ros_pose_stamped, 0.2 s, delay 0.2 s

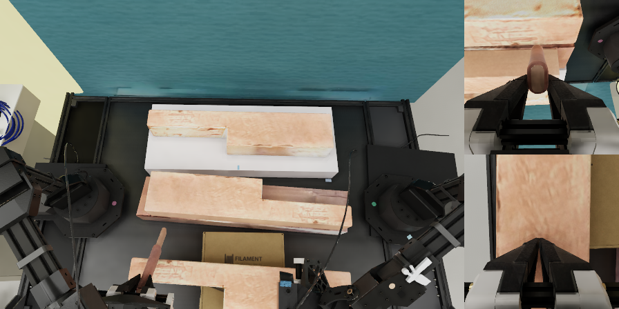R -228 -87 158, 1 50 -87, 100 -4 -1, 0. L -205 214 223, 52 0 -85, 4 100 3, 18. Camera -182 29 915, 35 1 -94, 2 -100 0
right_pose: {position: {x: -0.2275, y: -0.0869, z: 0.1581}, orientation: {x: -0.696, y: -0.670, z: -0.184, w: 0.181}}
right_gripper: {position: 0.0000}
left_pose: {position: {x: -0.2053, y: 0.2139, z: 0.2233}, orientation: {x: 0.023, y: 0.963, z: 0.007, w: 0.270}}
left_gripper: {position: 0.0176}

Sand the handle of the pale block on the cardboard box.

right_pose: {position: {x: -0.2252, y: -0.0933, z: 0.1445}, orientation: {x: -0.698, y: -0.674, z: -0.179, w: 0.164}}
left_pose: {position: {x: -0.2045, y: 0.1195, z: 0.2309}, orientation: {x: 0.015, y: 0.966, z: 0.000, w: 0.257}}
left_gripper: {position: 0.0000}
